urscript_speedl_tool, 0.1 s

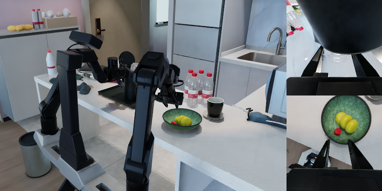R 135 499 1069, 23 79 57, 93 0 -37, 43. L -48 432 1472, 73 0 69, -65 -29 70, 62. Camera 644, 0 38 92, 100 0 0

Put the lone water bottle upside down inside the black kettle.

speedl(in_tool([0.000, 0.000, 0.000, 0.00, 0.00, 0.00]), a=5) # right
rq_move(144) # right
speedl(in_tool([0.000, 0.000, 0.000, 0.00, 0.00, 0.00]), a=5) # left
rq_move(199) # left
